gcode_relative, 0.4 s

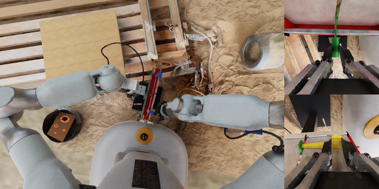R 252 -31 327, -10 35 -93, -98 10 14, 20. L 343 57 320, -4 -40 -92, -100 10 0, 16. Camera 258 37 1233, 8 1 -100, 13 -99 0

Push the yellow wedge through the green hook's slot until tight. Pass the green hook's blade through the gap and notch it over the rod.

T1 G91 G1 X-0.2 Y-0.1 Z2.0 A0.0 B0.0 C0.0 S0.0
T2 G91 G1 X0.3 Y0.0 Z0.0 A0.0 B0.0 C0.0 S0.0
